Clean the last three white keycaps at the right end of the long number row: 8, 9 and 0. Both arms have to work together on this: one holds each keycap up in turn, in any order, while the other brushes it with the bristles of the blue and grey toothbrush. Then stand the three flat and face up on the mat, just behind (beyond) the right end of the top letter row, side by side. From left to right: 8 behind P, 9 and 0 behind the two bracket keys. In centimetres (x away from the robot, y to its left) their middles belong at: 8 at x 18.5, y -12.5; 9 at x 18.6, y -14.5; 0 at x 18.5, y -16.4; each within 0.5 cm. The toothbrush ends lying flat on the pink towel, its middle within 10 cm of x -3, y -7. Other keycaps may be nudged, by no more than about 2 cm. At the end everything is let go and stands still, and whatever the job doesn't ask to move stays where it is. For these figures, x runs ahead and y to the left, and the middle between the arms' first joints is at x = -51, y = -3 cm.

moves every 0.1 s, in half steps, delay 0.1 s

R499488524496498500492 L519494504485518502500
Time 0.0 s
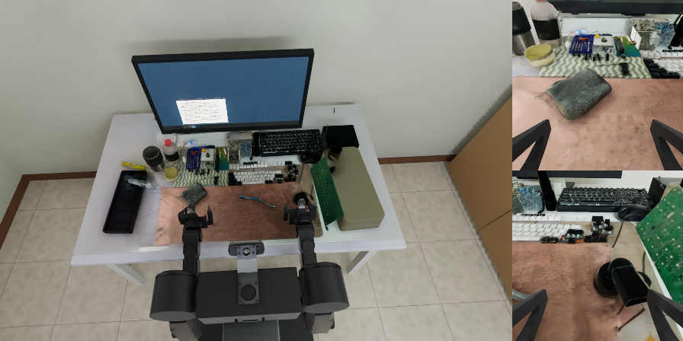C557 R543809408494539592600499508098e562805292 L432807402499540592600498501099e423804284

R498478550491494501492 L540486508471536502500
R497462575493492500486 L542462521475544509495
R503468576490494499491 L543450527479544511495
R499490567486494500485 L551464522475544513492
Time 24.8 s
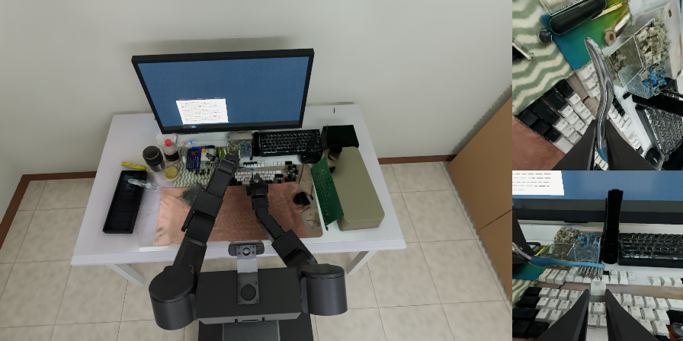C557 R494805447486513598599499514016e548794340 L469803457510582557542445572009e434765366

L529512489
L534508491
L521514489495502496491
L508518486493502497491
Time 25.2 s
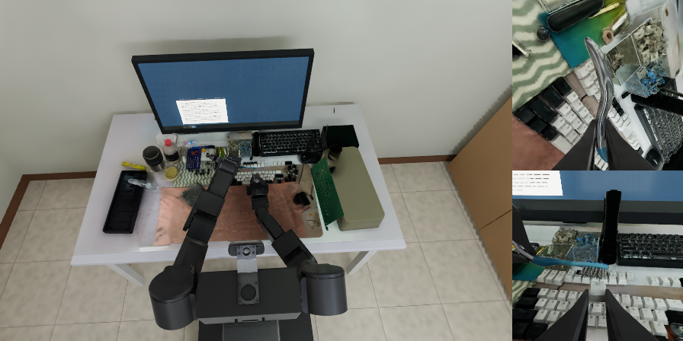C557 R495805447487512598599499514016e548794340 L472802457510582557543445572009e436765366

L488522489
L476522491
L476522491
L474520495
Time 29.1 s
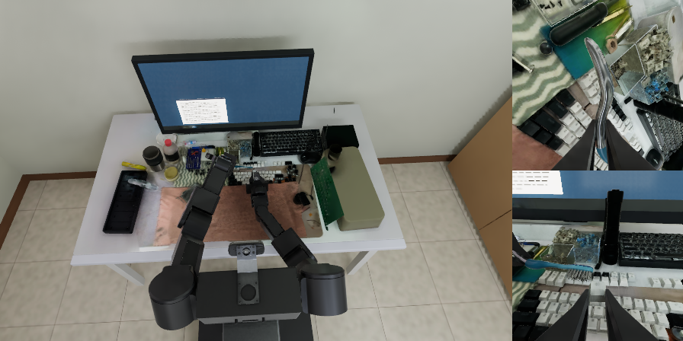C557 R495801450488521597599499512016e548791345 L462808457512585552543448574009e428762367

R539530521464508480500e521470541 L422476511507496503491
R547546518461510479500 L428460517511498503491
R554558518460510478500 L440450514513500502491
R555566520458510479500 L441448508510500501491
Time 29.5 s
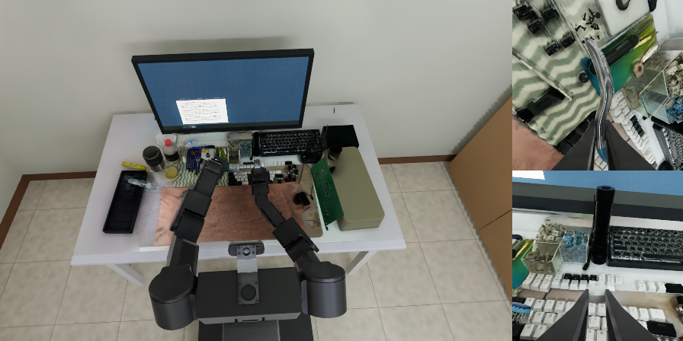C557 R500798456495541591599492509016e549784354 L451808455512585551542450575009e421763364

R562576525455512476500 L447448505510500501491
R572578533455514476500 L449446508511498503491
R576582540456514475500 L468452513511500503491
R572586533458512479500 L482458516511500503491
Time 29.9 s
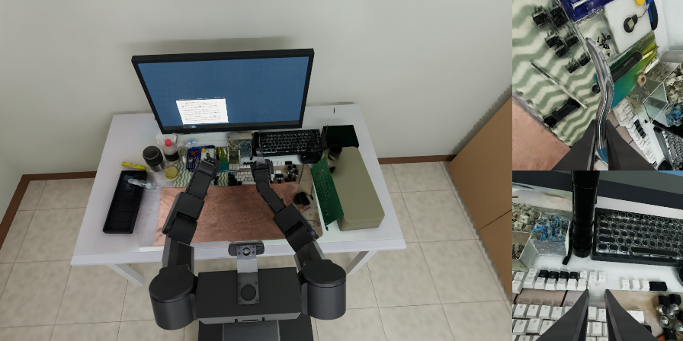C557 R508801467506559580598481506016e548774364 L446806454511585551542450575010e417763362

R558588513464512484500 L487462517510500501491
R547590499469510488500 L486462518510500501491
R543592494472508489500 L484462519510500501491
R550588493475508490500 L484462519510500501491
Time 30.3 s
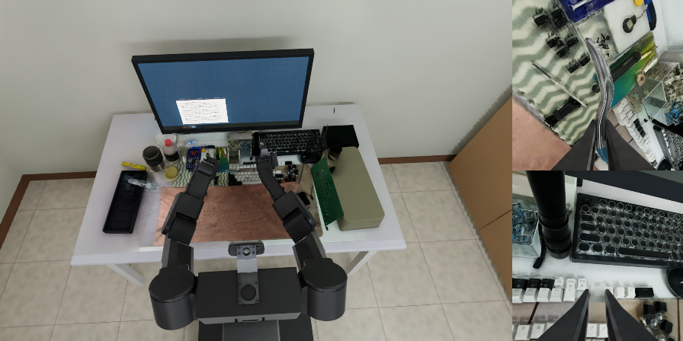C557 R513806472512567573597476506016e546766370 L446805454511585552543449575010e416763362

R545578489479508492500 L486470516507498500491
R537576477482508494500 L492474514
R529578468485506498500 L499478510
R527576464486504497500 L499488506
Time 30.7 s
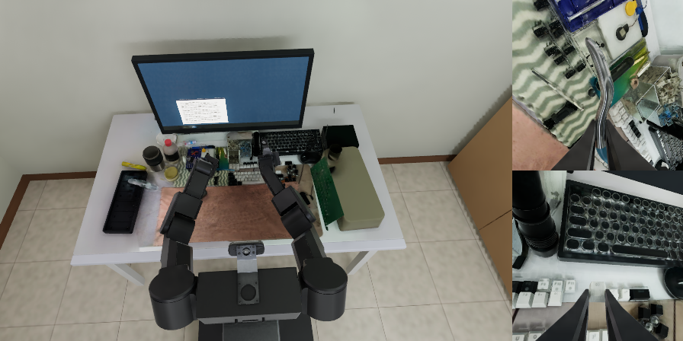C557 R515807473514568572597474506016e545763372 L445802455511584554543447574010e415762362

R532578464486506497500 L497496502
R531580462486506497500
R530574465486504497500
R529568468488504496500
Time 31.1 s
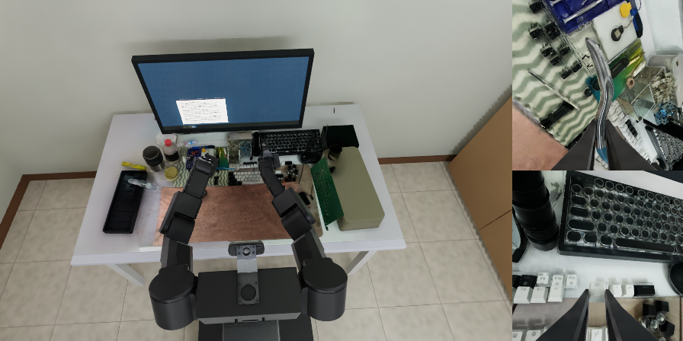C557 R515811472514570570597475506016e545765371 L444802455511583554542447573009e415762363

R530562472489504497500
R530560472489504497500
R531556474489506497500
R532558473488506496500
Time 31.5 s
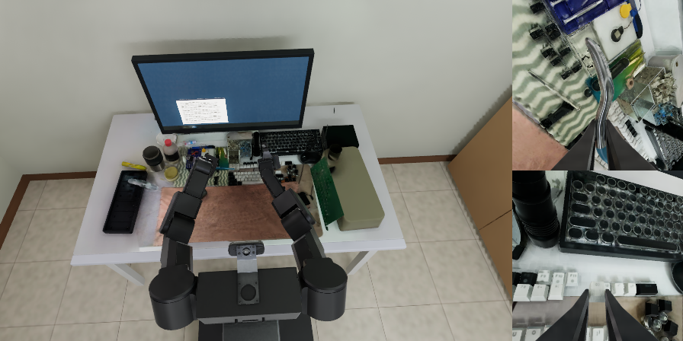C557 R515811471513569571597475507016e545766370 L444802455511583554542447573009e415762363

R530558472488506496500
R530558472488506496500
R526548477489504497500
R520530487493502497500
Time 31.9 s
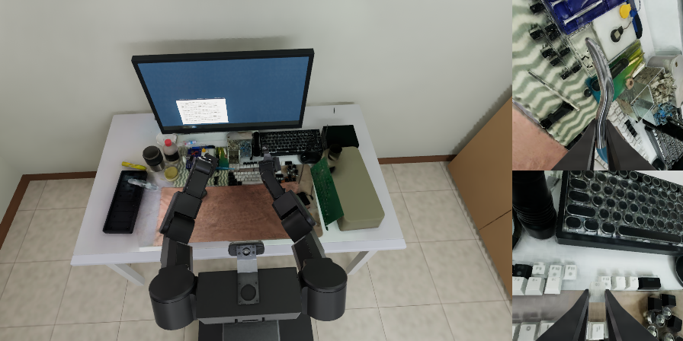C557 R518817469515572568596474506016e546767370 L444802456511583554542447573009e415762363

R514514496
R503508498
R499506498
R499504498
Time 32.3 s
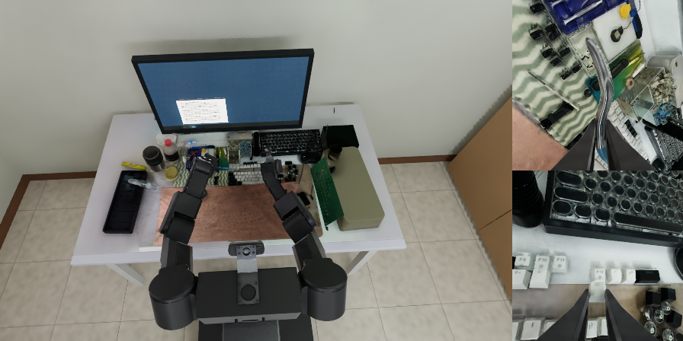C557 R520818468516572567596473505016e546768369 L444802456511583554542447573009e415762363

R494500499
R494500499
R496500500
hold
R497504495
R495508492
R491510489
R490506492
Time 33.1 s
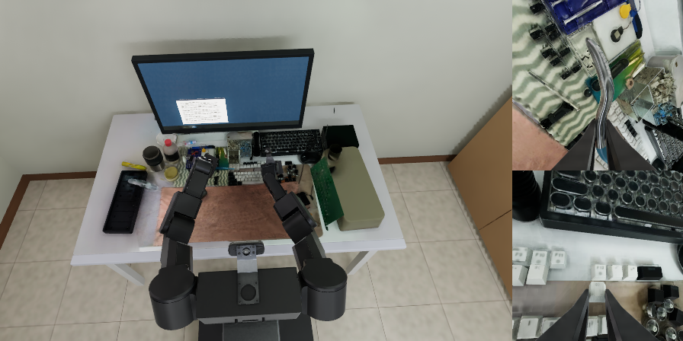C557 R520821467517573566596473505016e546768369 L444802456511583554542447573009e415762363

R490500495
R491498496
R492498498
R493498500
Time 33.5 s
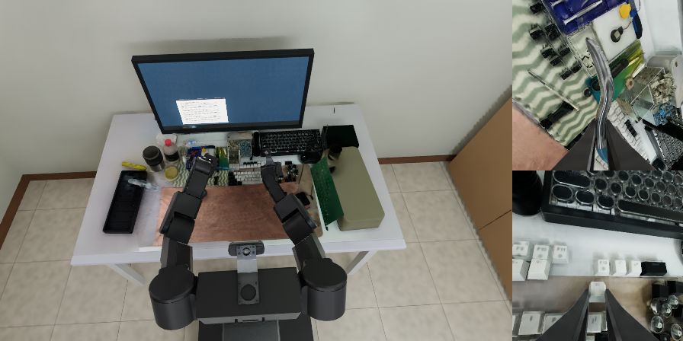C557 R519821466516573567596474505016e546769368 L444802456511583554542447573009e415762363

R494498499
R494498499
R494498499
R494498499
R494500499
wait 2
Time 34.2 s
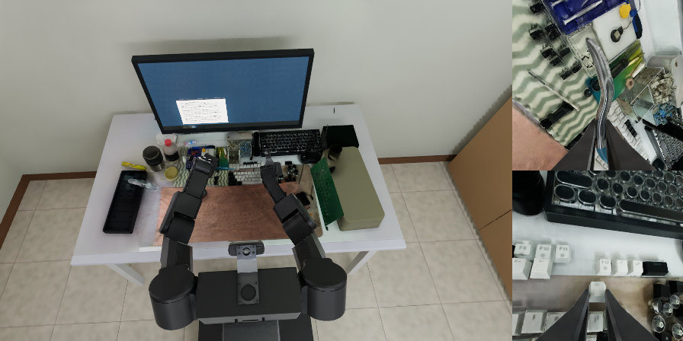C557 R519821466516573567596474505016e546769368 L444802456511583554542447573009e415762363

R497500499500500500514
R497500499500500500506
hold
R498498501
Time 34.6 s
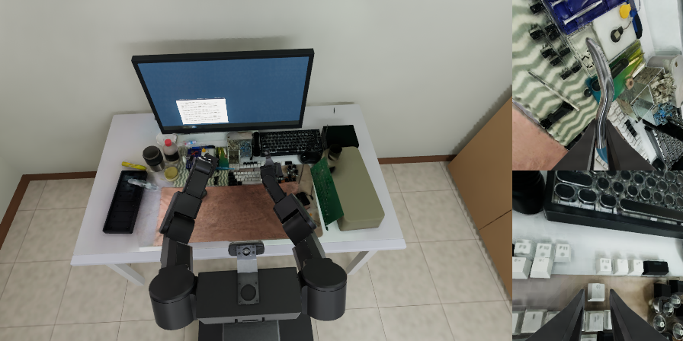C557 R519821466516573567596474506022e546770368 L444802456511583554542447573009e415762363

hold
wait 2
R499490506
R499482510
R499466517
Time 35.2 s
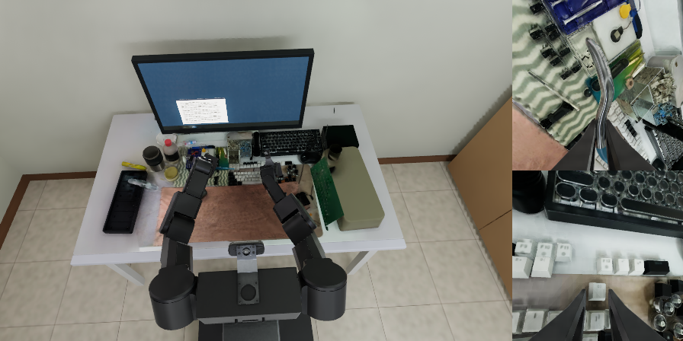C557 R518821466516573566596474506022e546769368 L444802456511583554542447573009e415762363

R500454523
R487456536508496509500
R476468541513494518500
R468490532512498528505
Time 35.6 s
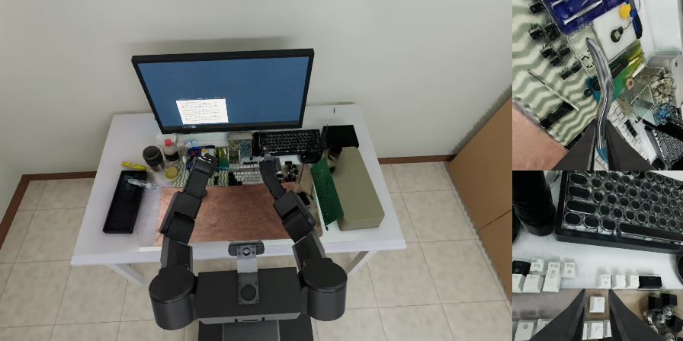C557 R514813471509570571597479509022e545766370 L444802456511583554542447573009e415762363

R471504525512498530505
R487510513504500518500
R493508511501502513500
R486500516505500516500
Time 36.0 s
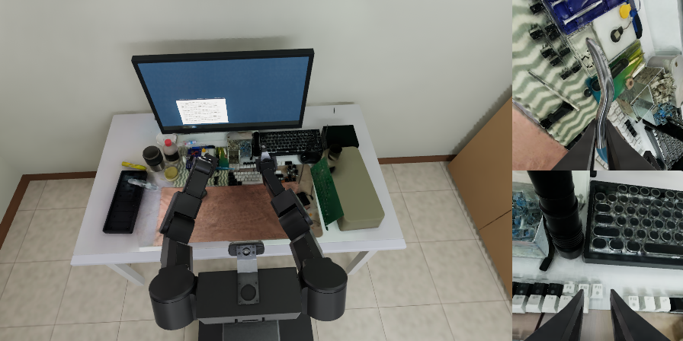C557 R508814475496565576599493511026e542765371 L444802456511583554542447573009e415762363

R484498512505500516500
R492508503501502509500
R502518496
R506522494
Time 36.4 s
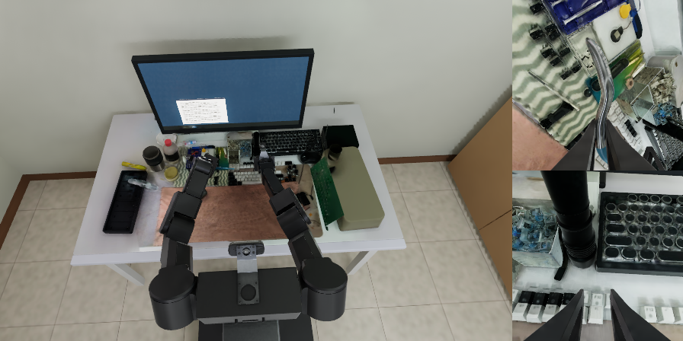C557 R504814476491562578599499512026e541765371 L444802456511583554542447573009e415762363

R506518494
R507518493
R508524490
R508524490
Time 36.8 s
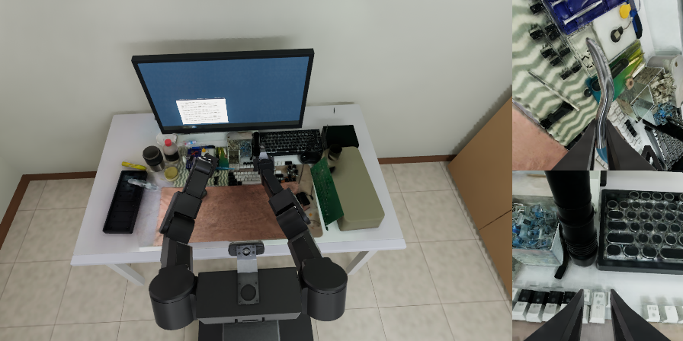C557 R504816475491562578599499512026e541765371 L444802456511583554542447573009e415762363

R506516494
R506506499
R507504500e505492504
R504504500e505492504
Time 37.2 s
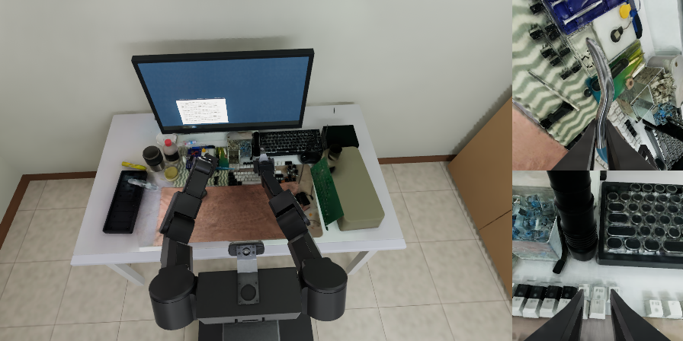C557 R504817474491563577599501510026e541766370 L444802456511583554542447573009e415762363

R511502503
R513504502
R513504502
R513504502
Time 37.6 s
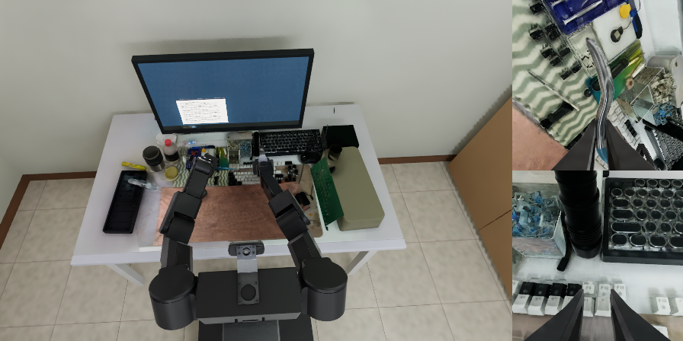C557 R503818474491563577599500511026e541766370 L444802456511583554542447573009e415762363

R510502501
R504500502
hold
R496498500
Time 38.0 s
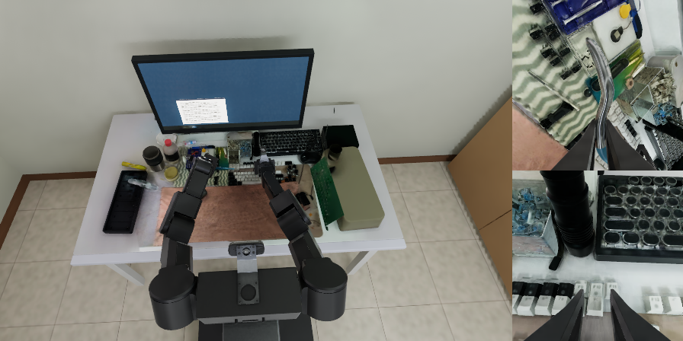C557 R505818474492563577599500510026e541766371 L444802456511583554542447573009e415762363

R494496501
R493496500
R496496500
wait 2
R496502498500498500495
R493506497500500500495
R497514492500500500492
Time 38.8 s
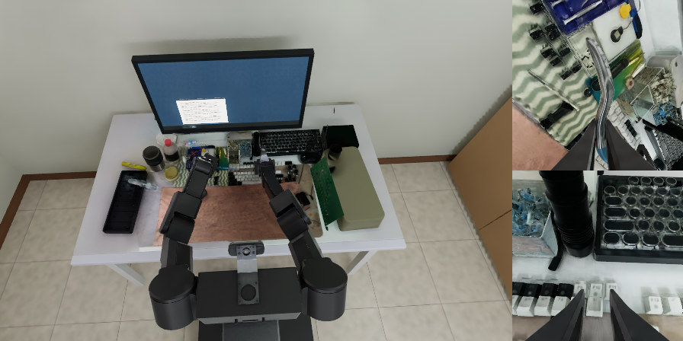C557 R505818474492563578599500511021e541765371 L444802456511583554542447573009e415762363

R495520489500500500492
R502522487500500500492
R504530483497498499494
R512528485497498499495
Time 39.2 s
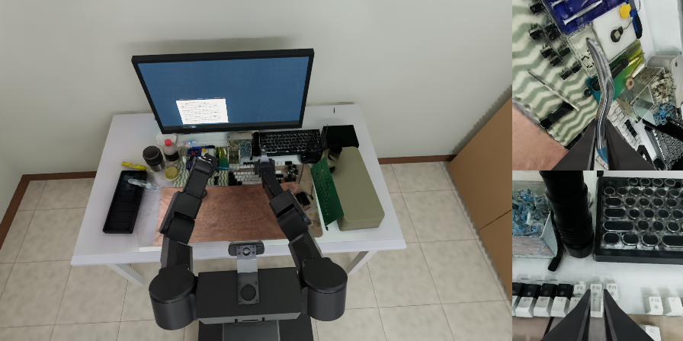C557 R505820473492562578599500511008e542766370 L444802456511583554542447573009e415762363

R518518491
R527512495
R527512495
R519512493
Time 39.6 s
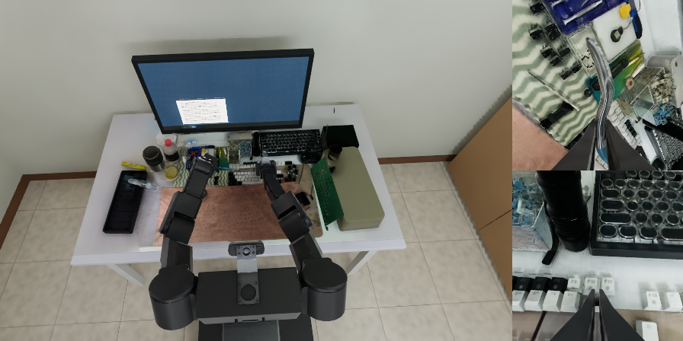C557 R508820473492562578599499511004e543767369 L444802456511583554542447573009e415762363

R512512493
R506510494
R504508495
R504494502
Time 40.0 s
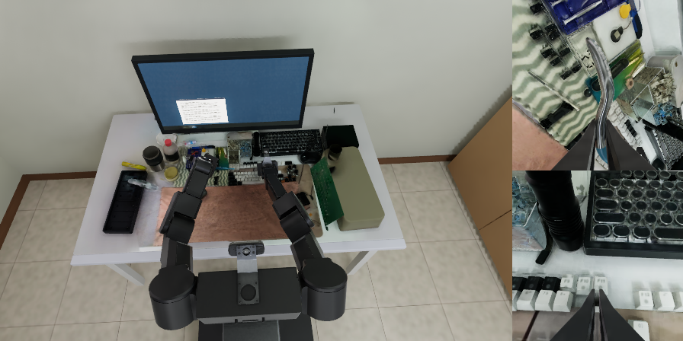C557 R509820473492562578599499511004e544767369 L444802456511583554542447573009e415762363

R506480510
R502478511
R497480511
R494488506501502502525
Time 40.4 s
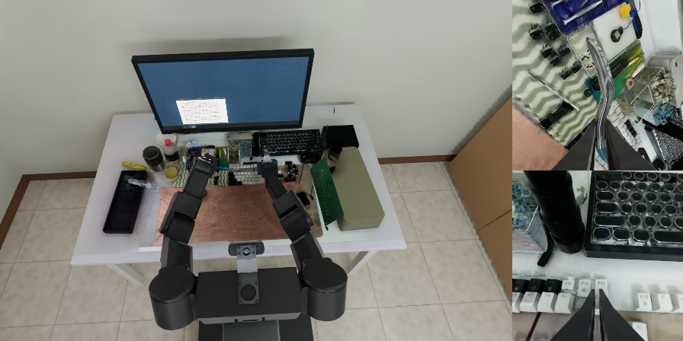C557 R508818474492563577599499511004e544766370 L444802456511583554542447573009e415762363

R491496501500502500525
R492502498498500501515e499492506
R489502497e499492506
hold
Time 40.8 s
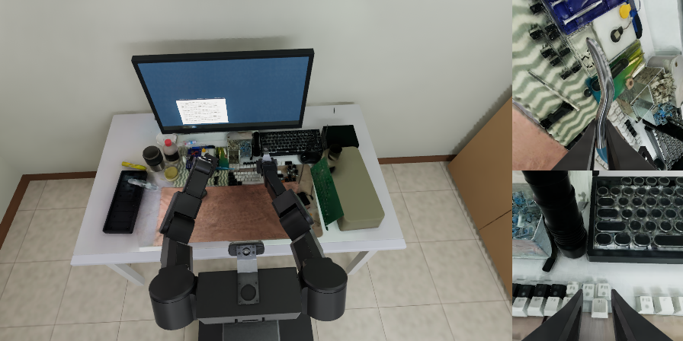C557 R506817474491563577599501511028e544765371 L444802456511583554542447573009e415762363

R503500501
R504502500
R504502500
R503502501
hold
R503502501
R500502500
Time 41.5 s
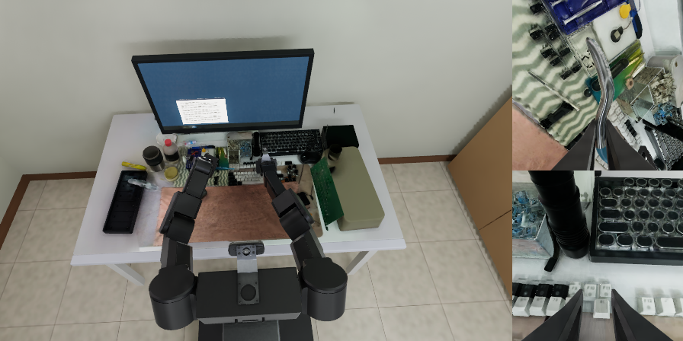C557 R507818474491563577599500511028e543765371 L444802456511583554542447573009e415762363

hold
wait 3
R506502499
R511502498
R508502497
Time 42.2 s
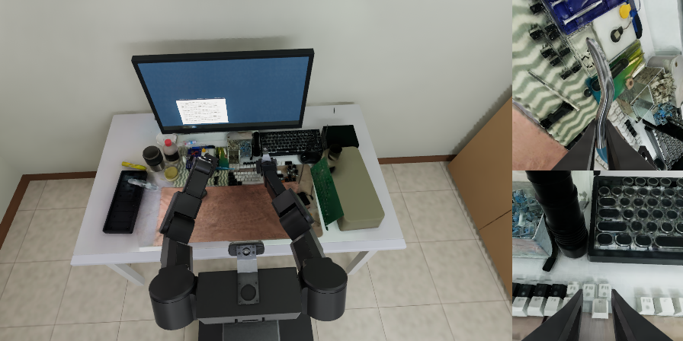C557 R508818474492563577599500511028e544765371 L444802456511583554542447573009e415762363

R507500500
hold
hold
hold
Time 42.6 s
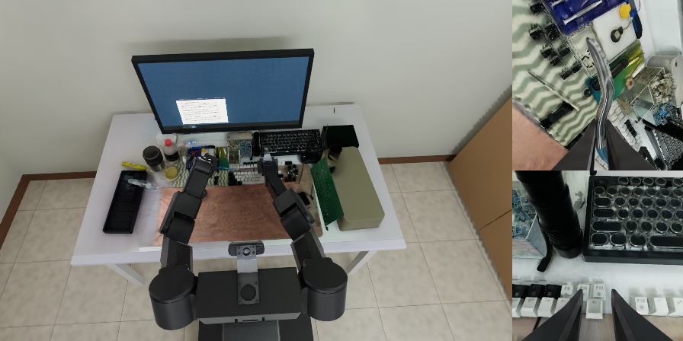C557 R509818475492563577599500510028e544765371 L444802456511583554542447573009e415762363

R499508494
R499514491
R500524486
R502528485
R502524487
R501518490
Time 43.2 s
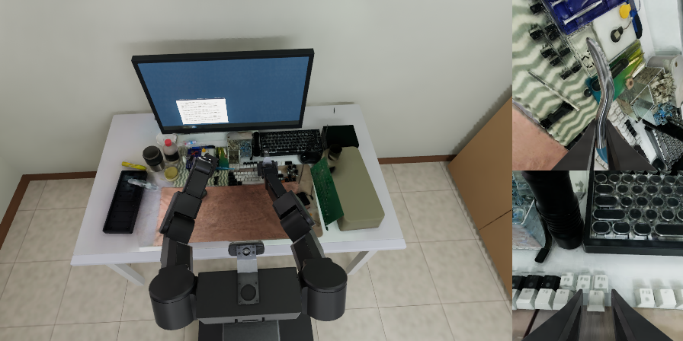C557 R508822472492563577599500510028e544767370 L444802456511583554542447573009e415762363

R502514492
R502514492
R501508494
R501508494
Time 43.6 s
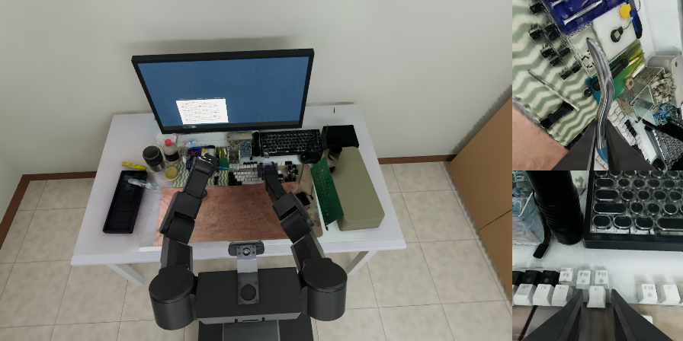C557 R508823472492563577599500511027e544768369 L444802456511583554542447573009e415762363

R501506494500500500495
R501508494500500500495
R501506497500500500492
R503506498500500500492
R503504498500500500492
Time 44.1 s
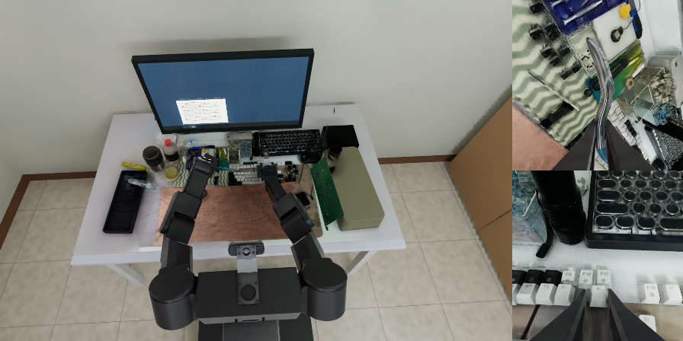C557 R508823472491562578599501511017e544768369 L444802456511583554542447573009e415762363

R503504498499500498493
R505506497497502499493
R505506497497500499495
R502504499500500500506
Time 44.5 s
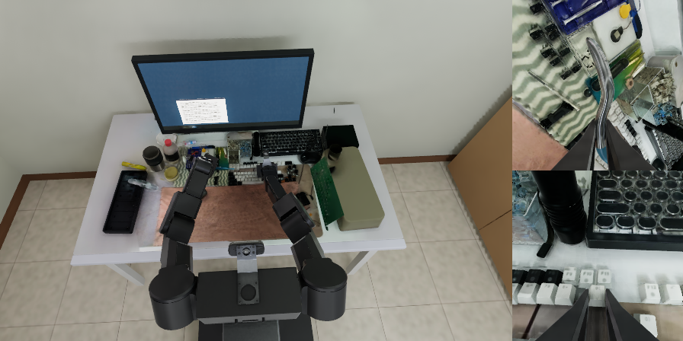C557 R508823472491562578599501511016e544768369 L444802456511583554542447573009e415762363

R503494505
R502484511
R502464522
R500446533
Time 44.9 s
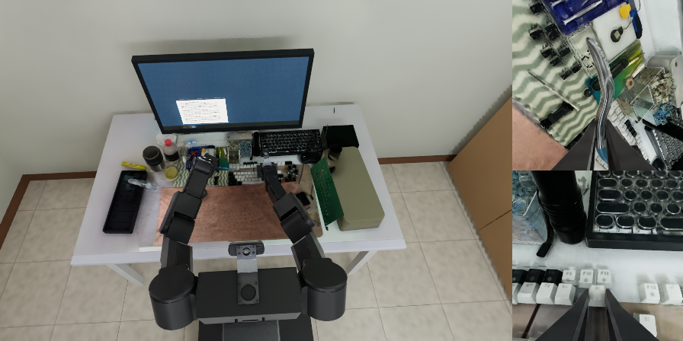C557 R508823472491564577599500511016e545768369 L444802456511583554542447573009e415762363

R494432513510500501500
R479428485518500503500
R460442454526494505500
R447460437528490506500
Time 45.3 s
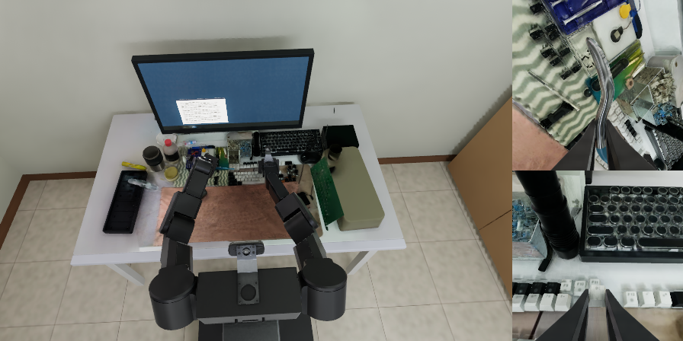C557 R509815467494557582600499508016e550774364 L444802456511583554542447573009e415762363

R440450438530490507500
R447444446535492507500 L530504510
R452450450538492507500 L558506518
R460466459528494506500 L572508517
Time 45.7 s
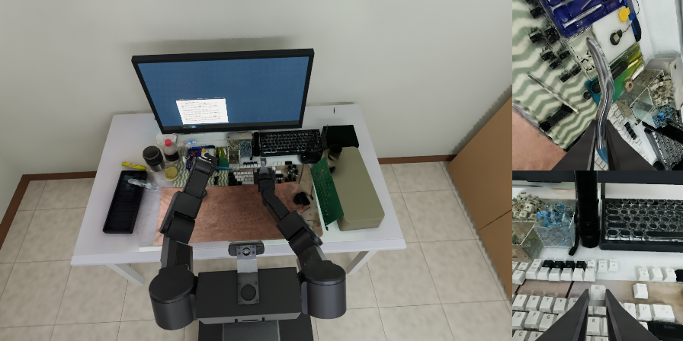C557 R501810456489539591599500512016e553785353 L449802458510583555542446573009e419761364

R467478459526496505500 L581506513
R469470465532496506500 L561508511
R467476466525494506500 L550510509
R470482471519496504500 L550506504
